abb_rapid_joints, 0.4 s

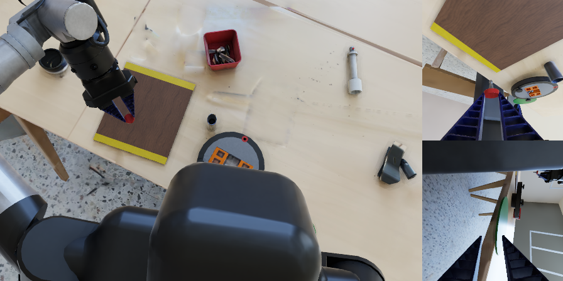R joints 51 -22 -17 -71 -130 91 32, -15 -263 3, 64 70 -31, 21 23 95, 34. L joints -74 73 -70 -84 120 91 25, 309 237 141, -37 -29 -88, 62 -79 0, 23. Camera 92 -1 983, 21 3 -98, 14 -99 0
T_ROB_R: MoveAbsJ [50.8,-21.8,-16.8,-71.4,-130.4,90.8,32.0], vmax, fine, tool0;
T_ROB_R: g_MoveTo 34.2;
T_ROB_L: MoveAbsJ [-74.2,73.5,-69.5,-83.8,120.3,91.2,25.0], vmax, fine, tool0;
T_ROB_L: g_MoveTo 23.2;

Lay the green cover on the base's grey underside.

T_ROB_R: MoveAbsJ [50.8,-23.2,-14.1,-71.0,-133.1,89.2,30.6], vmax, fine, tool0;
T_ROB_R: g_MoveTo 33.0;
T_ROB_L: MoveAbsJ [-74.2,73.8,-69.5,-83.6,120.4,91.2,25.4], vmax, fine, tool0;
T_ROB_L: g_MoveTo 0.0;
